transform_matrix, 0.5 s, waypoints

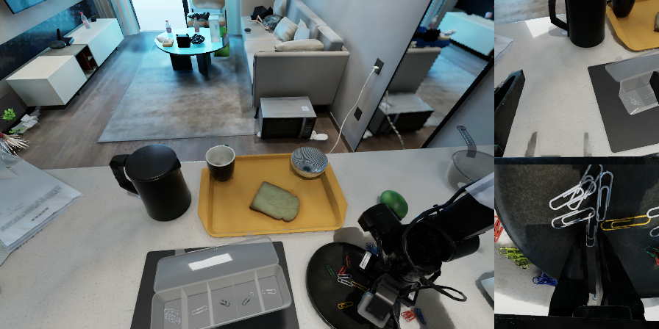R 304 -254 21, 1 -4 -100, 66 75 -2, 7. L 148 322 285, 96 -8 -26, -10 -99 -8, 101. Camera 170 37 573, 68 -1 -74, 0 -100 0
right matrix: -0.753 0.658 0.012 0.304 0.657 0.752 -0.041 -0.254 -0.036 -0.023 -0.999 0.021; gripper: 0.007
left matrix: 0.257 -0.098 0.962 0.148 -0.099 -0.992 -0.075 0.322 0.961 -0.076 -0.264 0.285; gripper: 0.101

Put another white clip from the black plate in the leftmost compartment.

right matrix: -0.753 0.658 0.002 0.307 0.657 0.752 -0.041 -0.261 -0.029 -0.029 -0.999 0.056; gripper: 0.000
left matrix: 0.255 -0.101 0.962 0.148 -0.098 -0.992 -0.078 0.322 0.962 -0.075 -0.263 0.282
